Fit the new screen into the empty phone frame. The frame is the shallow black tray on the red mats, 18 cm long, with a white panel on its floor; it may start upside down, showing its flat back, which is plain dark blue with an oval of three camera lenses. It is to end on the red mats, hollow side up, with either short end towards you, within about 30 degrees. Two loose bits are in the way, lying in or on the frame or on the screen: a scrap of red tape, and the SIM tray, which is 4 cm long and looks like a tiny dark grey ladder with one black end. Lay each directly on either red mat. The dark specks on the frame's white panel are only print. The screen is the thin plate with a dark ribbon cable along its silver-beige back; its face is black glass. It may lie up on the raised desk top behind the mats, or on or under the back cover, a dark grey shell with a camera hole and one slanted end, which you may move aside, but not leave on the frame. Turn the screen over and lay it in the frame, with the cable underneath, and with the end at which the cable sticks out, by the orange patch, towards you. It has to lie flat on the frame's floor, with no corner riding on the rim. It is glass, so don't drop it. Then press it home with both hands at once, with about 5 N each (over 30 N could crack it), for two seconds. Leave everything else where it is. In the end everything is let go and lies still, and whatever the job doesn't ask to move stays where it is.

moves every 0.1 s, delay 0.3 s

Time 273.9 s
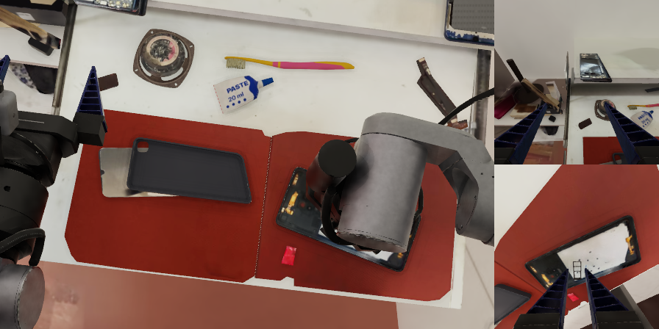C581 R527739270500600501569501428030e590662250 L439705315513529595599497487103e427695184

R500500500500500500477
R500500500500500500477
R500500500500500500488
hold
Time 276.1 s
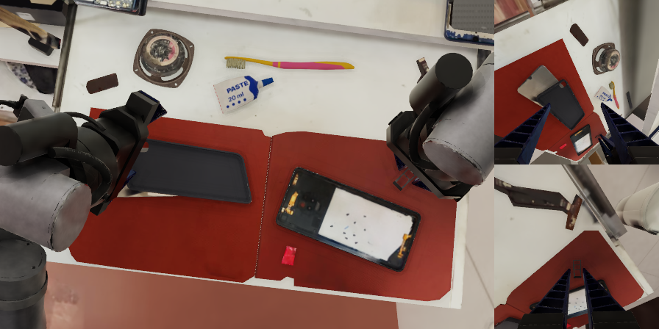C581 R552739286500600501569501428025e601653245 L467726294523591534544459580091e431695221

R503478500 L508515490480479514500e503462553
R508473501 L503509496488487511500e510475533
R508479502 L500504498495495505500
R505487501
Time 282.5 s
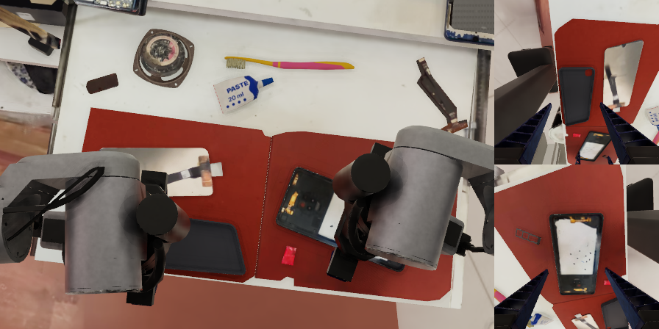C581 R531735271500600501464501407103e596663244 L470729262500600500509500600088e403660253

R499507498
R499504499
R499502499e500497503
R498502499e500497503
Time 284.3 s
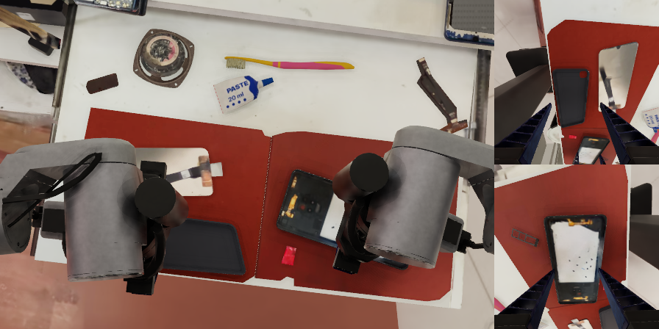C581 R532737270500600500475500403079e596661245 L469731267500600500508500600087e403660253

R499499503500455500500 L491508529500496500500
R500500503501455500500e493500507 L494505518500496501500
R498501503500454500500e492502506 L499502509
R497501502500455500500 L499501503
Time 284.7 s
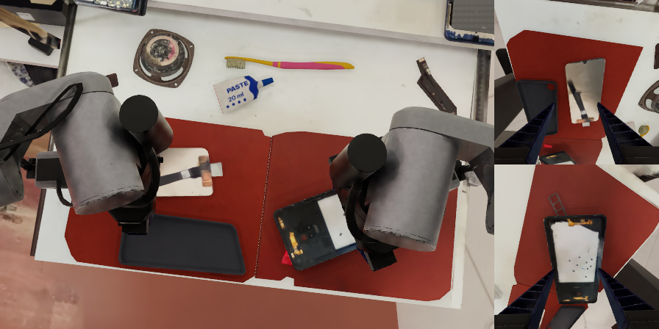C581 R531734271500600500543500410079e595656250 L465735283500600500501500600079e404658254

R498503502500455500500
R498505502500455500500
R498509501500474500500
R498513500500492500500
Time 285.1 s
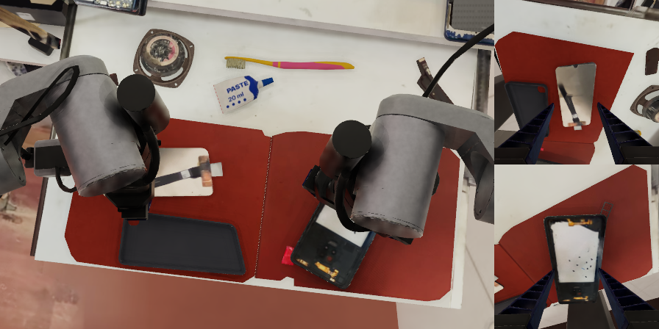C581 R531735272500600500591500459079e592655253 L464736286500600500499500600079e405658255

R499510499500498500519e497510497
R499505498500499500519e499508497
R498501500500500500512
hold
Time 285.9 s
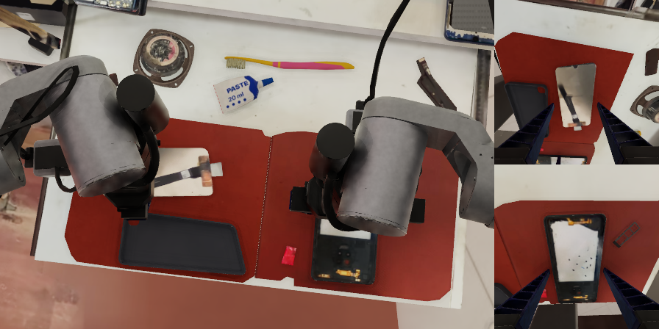C581 R531739272501600500600499490097e590656254 L464736286499600500499500600079e405658255

R508480501
R505487500
R502494500
R500498501
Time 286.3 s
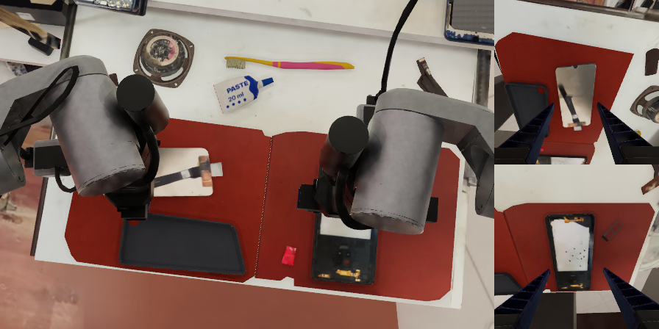C581 R534731272501600500600499490097e592652254 L464736286499600500499500600079e405658255

hold
hold
L500503500
L500506500
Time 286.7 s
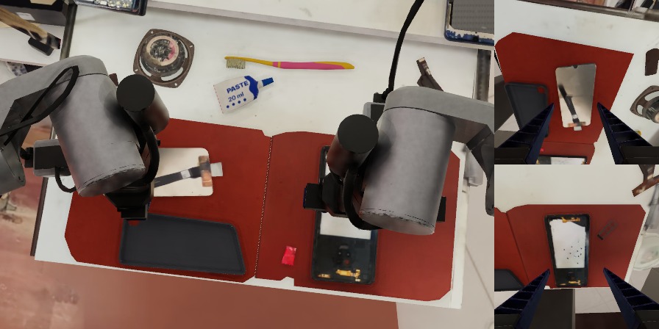C581 R535729272500600500600500490097e594651254 L464736286499600500499500600079e405658255

L500506500
L500506500
L500507500
L501506499
L501504499
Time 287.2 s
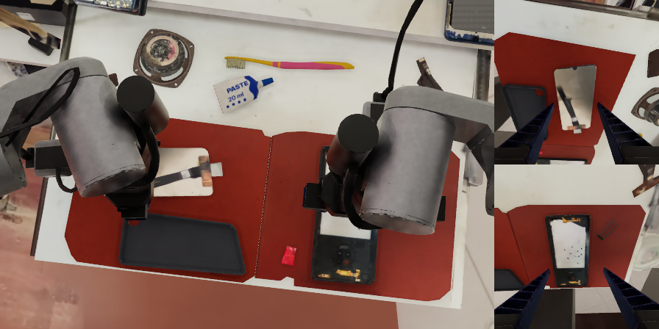C581 R535729272500600500600500490097e594651254 L464738286499600500499500600079e405659255

L501504499
L501504499
L501504499
L500500500
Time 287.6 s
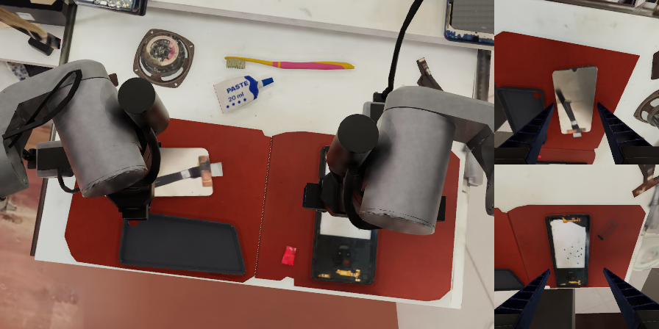C581 R535729272500600500600500490097e594651254 L464740286499600500498500600079e405660254

hold
L500499500
hold
L500500500500500500482
L500500500500500500482
L500500500500500500491
L500500500500500500495
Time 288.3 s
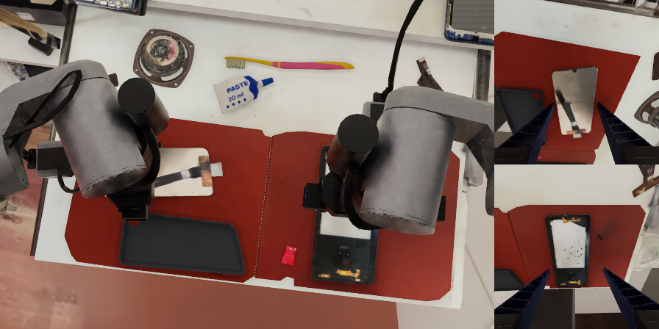C581 R535729272500600500600500490097e594651254 L464740286499600500499500600074e405660254

L500500500500500500495
L500500500500500500495
L500500500500500500505
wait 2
L500500500
R496496500500501506500 L502490499500502498500
R491491501499503512500 L503481499500503496500
R487485502498505519500 L511474500502510485500
R482481502498507525500 L516472498504516475500
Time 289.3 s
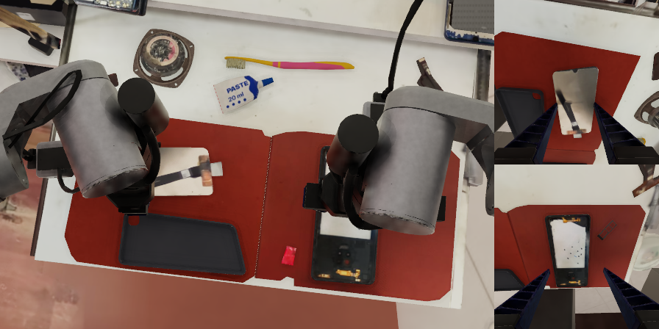C581 R534729272498600500600502490097e595650253 L464740286500600500499500600066e404660254

R482480503498508526500 L516476496505516472500
R482480503497508526500 L517480495506516472500
R482481504496508526500 L516482496509515473500
R483482505495508526500e510514473 L515482498510514473500
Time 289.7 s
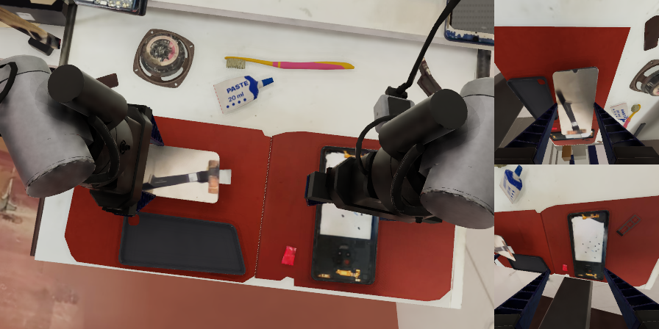C581 R527722272468595499593532484097e604648244 L469729285526597501517495598066e395656248

R483482504494507526495e505521476 L515482497511513473500e493522470
R481481505493507527495 L514483498512511473500e501529471
R481482505493506527500 L516482497513510472500
R481483505493505526500 L515482499515508472500
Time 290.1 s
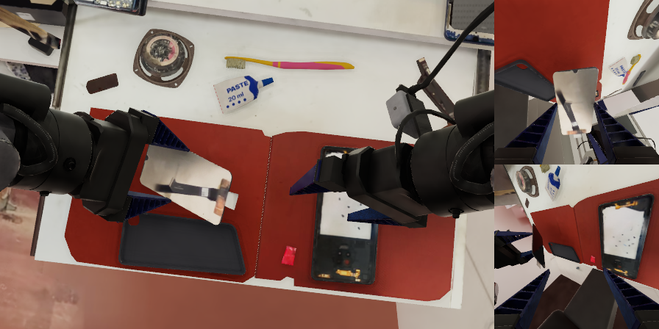C581 R518713273433575498572564473096e610651232 L477721283563577501535470589067e387659235

R480486504491505526500 L516483497515507472500
R478489503491504527500 L516483497516506472500
R478494502492503526500 L515483498516503474500
R477496503492503524500 L514484499515502475500
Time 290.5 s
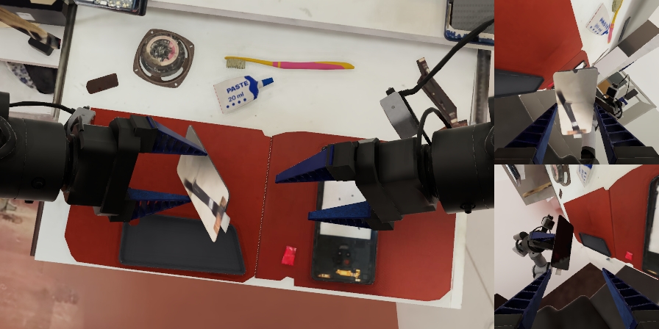C581 R509705274409542497540584462092e606663225 L484713281590544502529438572067e391672225

R483499503493502517500 L510489499510501482500
R489502502495501511500 L506493501506500489500
R495502501498500505500 L502495500503500494500
R498501500 L501498501
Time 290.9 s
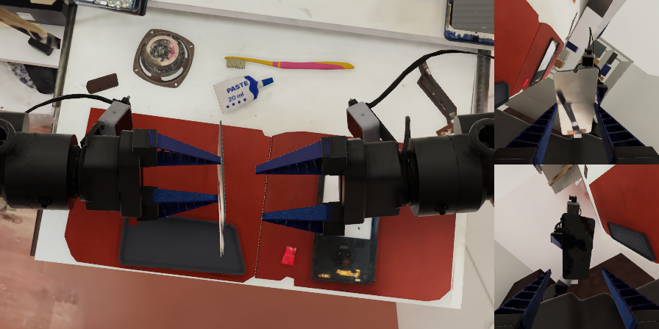C581 R500701275400507498507588453092e595678223 L491706279600508501506416553067e402684221

hold
L500498500
L500498500
L500498500
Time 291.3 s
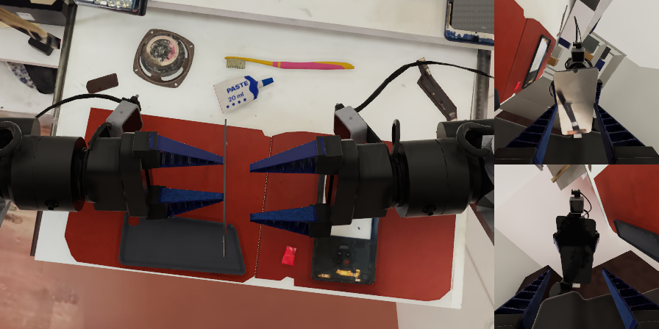C581 R498702275400500498501587451092e591682223 L492705279600501502500414550067e405687221

L500498500
L500498500
L500498500
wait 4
R496500500500500500494
R493500500500501500494
R488500499500501500491
R485500498500500500493
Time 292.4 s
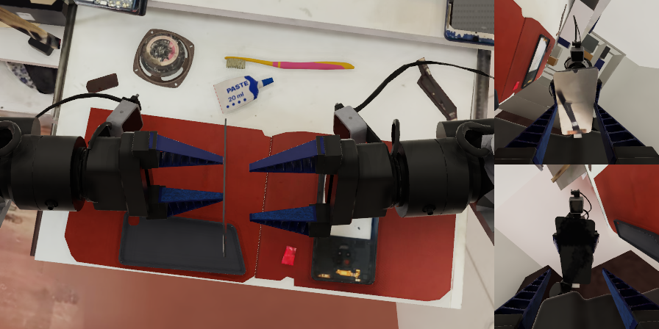C581 R498702275400500498501587450091e591682224 L492705279600500502499414550067e405687221

R487500498
R490499499
R493500499
R495499499
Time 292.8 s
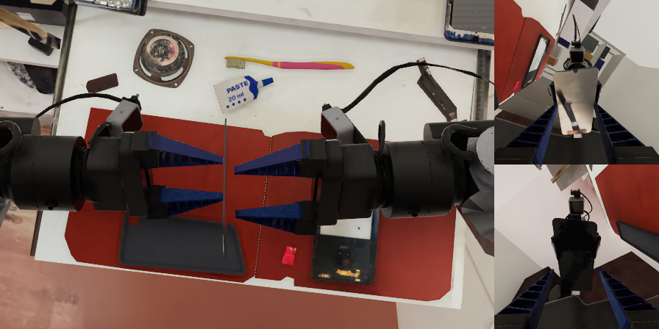C581 R493702275400500499500587450081e589683224 L492705279600500502499414550067e405687221

R498499500
hold
R500500499501500499480
R500500499500500499480
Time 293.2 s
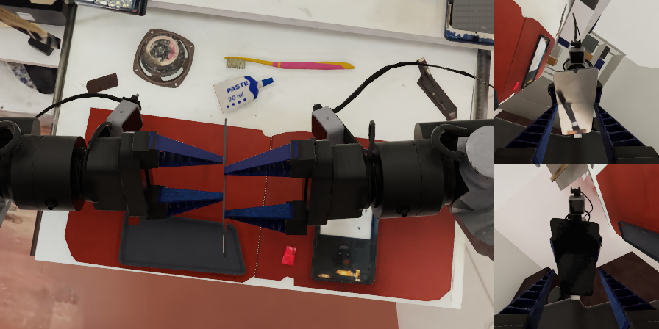C581 R491702275400500499500587451081e588683224 L492705279600500502499414550067e405687221

R501500499500500500490
R501500500500500500495
R501501500500500500495
R501501500500500500495
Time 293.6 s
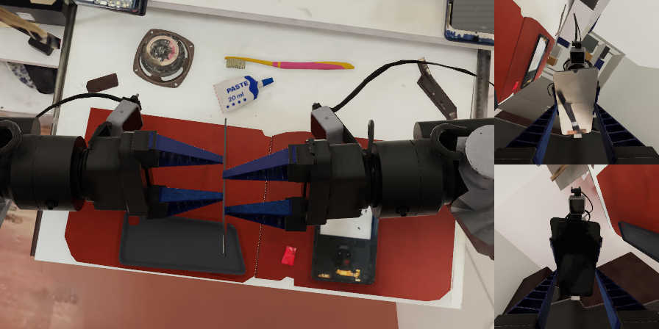C581 R490702275400500499501587451066e588683224 L492704279600500502499414550067e406687221

R501500500500500500505
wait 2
L500500500500500501522
L500500500500500501522
L501499500500500500513
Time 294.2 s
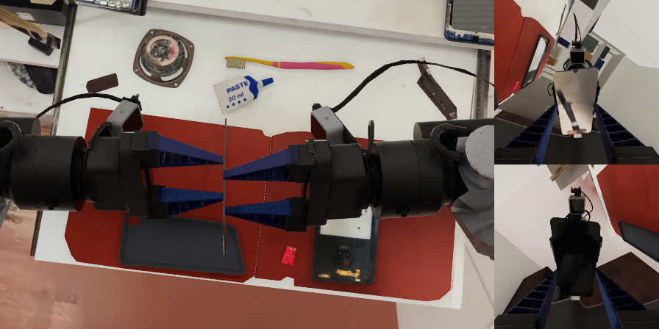C581 R491702275400500499501587451066e588683224 L492705279600500502499414550067e406687221

hold
hold
hold
hold
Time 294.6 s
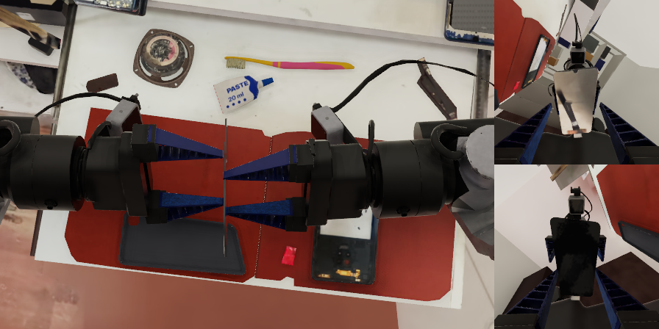C581 R491702275400500499501587451066e589683224 L492704279600501502500413550087e405687221

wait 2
R509502500500500498500 L491500500
R519503500501500496500 L483500499
R527510499505500484500 L477506496501496507490
R530516498508499473500 L476511491502494514490
R527516496509497470500 L488512487503494518482
R522517495509496469500 L501512486503494519487
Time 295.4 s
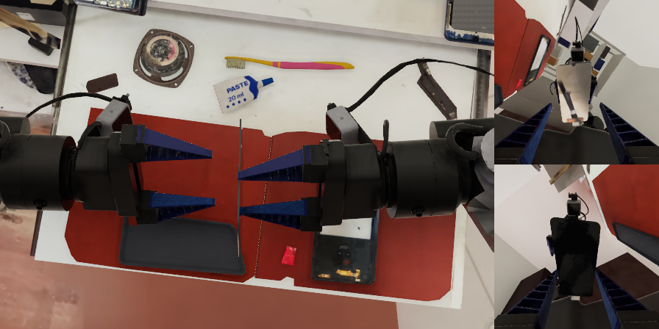C581 R496704275400508499507588452066e593679224 L487705279600503503501413550085e403685220

R521517494509494469500 L508510484503495519481
R521516494509493470500e511467518 L509511484503495519486
R521516495508493470500e503474521 L511511484504495519480
R521516495507492470500 L511511483503495519486
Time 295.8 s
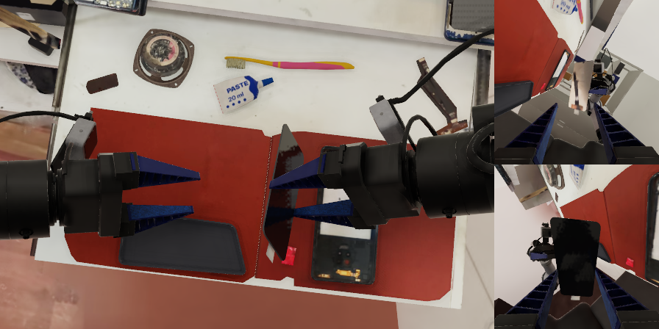C581 R509712274414552500548579462066e606663227 L483711275595529513519415548063e392679210

R521517496506491470500 L512510482503496519481
R521517496505491470500 L512509484503497519487e505506507
R519518496504490470500 L513509484502497520481e518522506
R519519496503490470500 L513509485502496519487
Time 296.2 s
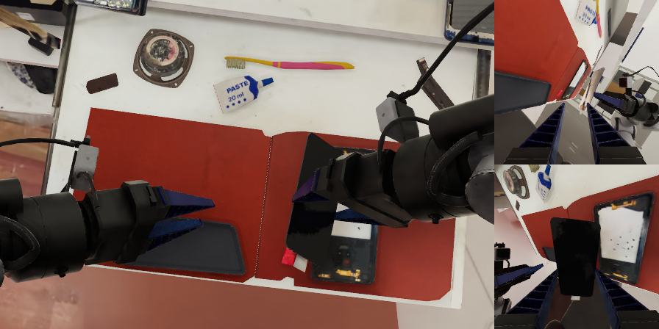C581 R520721273447585500582551475066e607652236 L486718270580555524540422548037e385671208

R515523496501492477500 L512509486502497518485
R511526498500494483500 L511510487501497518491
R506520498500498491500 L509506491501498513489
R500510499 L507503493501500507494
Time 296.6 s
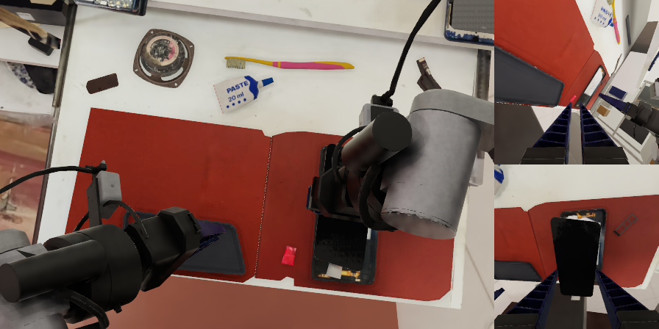C581 R529729271488599500599512488066e597652250 L490723264558576531558436550013e392678212

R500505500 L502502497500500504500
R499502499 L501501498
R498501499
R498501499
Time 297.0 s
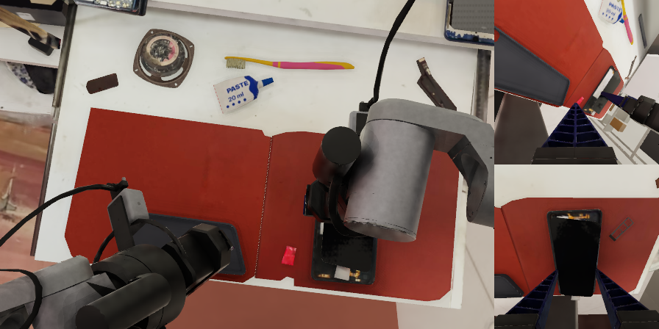C581 R531735271500600500600500490066e591655253 L493726261544584533567445551000e402686217

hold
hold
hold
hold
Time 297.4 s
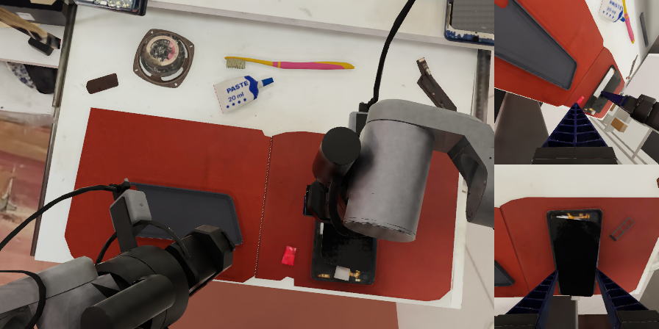C581 R531736271500600500600500490066e591656253 L493726261543584533567446551000e403686218

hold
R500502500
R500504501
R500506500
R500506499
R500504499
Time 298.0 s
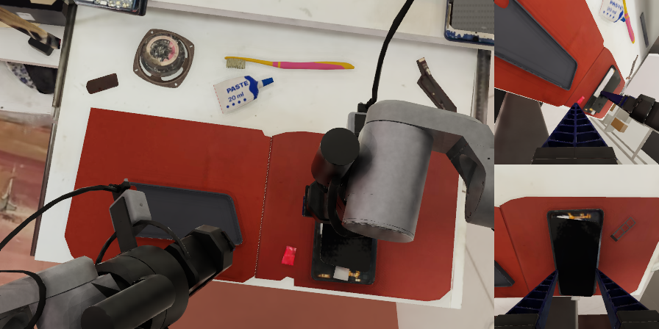C581 R531736271500600500600500491066e591656253 L493726261543584533567446551000e403686218

R500502499
R500501499500499500514
R500501499500499500508
hold
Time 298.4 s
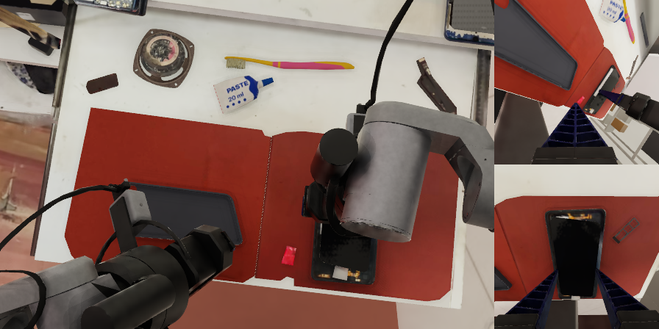C581 R531738271500600500600500491066e591657253 L493726261543584533567446551000e403686218

hold
hold
hold
hold
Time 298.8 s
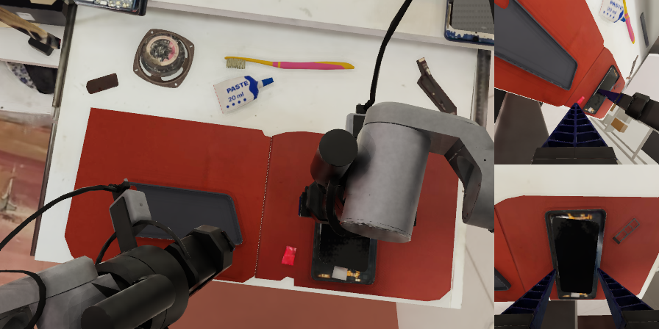C581 R531738271500600500600500491074e591657253 L493726261543584533567446551000e404687218

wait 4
R500495501 L513502501500502500500
R500490502500501501500 L525505502500504500500
R501490513500507505469 L544509503501509499500
R503493522501512509469 L557513504501511499500
R505497524500513510460 L563513505500512499500
R505499523499513510469 L562514505500512500500e551506521
